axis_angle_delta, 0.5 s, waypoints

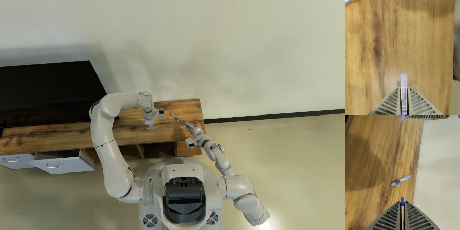R 496 -68 78, 80 40 -45, 40 20 89, 3. L 503 172 41, 1 1 -100, -100 -3 -1, 9. Camera -138 27 1264, 52 0 -86, -4 -100 -2

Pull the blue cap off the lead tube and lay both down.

right position: 0.5 -1.0 -0.8; rotation: -0.46 0.89 -0.02 20.6; gripper: 0.0
left position: 0.1 1.2 -2.3; rotation: -0.23 -0.02 -0.97 2.1; gripper: 0.4
